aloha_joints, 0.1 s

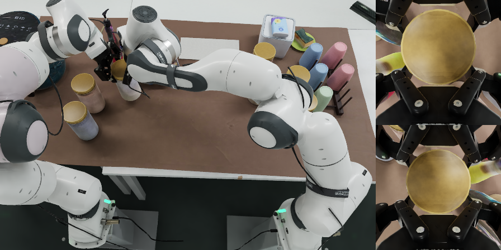R joints 45 38 12 -68 -2 124 -24, 453 269 182, 7 31 -95, 98 -17 2, 83. L joints -17 -13 11 -133 -20 118 108, 462 317 178, -5 -34 -94, -98 19 -2, 82. Camera -196 18 1077, 44 2 -90, 5 -100 0
[-0.297, -0.225, 0.186, -2.321, -0.352, 2.052, 1.881, 0.94, 0.791, 0.669, 0.211, -1.192, -0.028, 2.158, -0.422, 0.95]

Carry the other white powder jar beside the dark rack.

[-0.330, -0.300, 0.107, -2.370, -0.357, 2.055, 1.720, 0.82, 0.704, 0.455, 0.261, -1.514, 0.042, 2.270, -0.495, 0.82]
